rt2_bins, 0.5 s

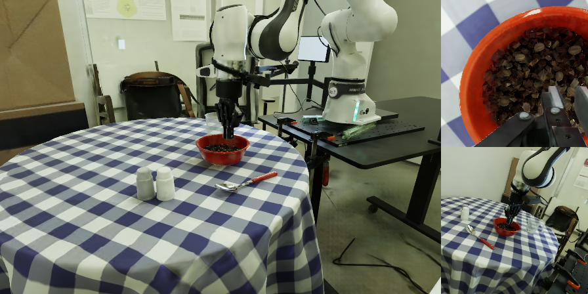R 517 64 79, 0 0 -100, -8 100 0, 18. Camera 851 763 347, -38 -85 -37, -91 41 0

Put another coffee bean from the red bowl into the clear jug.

0 124 128 111 128 128 128 206
